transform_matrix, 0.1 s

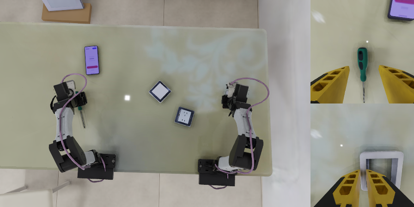R 349 -354 28, 32 1 -95, 4 -100 1, 12. L 307 431 57, 29 9 -95, 29 -96 0, 63. Camera 133 14 1422, 12 1 -99, 5 -100 0
right matrix: 0.948 0.043 0.316 0.349 0.043 -0.999 0.006 -0.354 0.316 0.008 -0.949 0.028; gripper: 0.012
left matrix: 0.912 0.292 0.289 0.307 0.279 -0.956 0.086 0.431 0.301 0.002 -0.954 0.057; gripper: 0.063

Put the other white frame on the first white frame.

right matrix: 0.944 0.044 0.328 0.354 0.046 -0.999 0.000 -0.358 0.328 0.015 -0.945 0.032; gripper: 0.000
left matrix: 0.912 0.292 0.290 0.307 0.279 -0.956 0.087 0.431 0.302 0.002 -0.953 0.057; gripper: 0.062
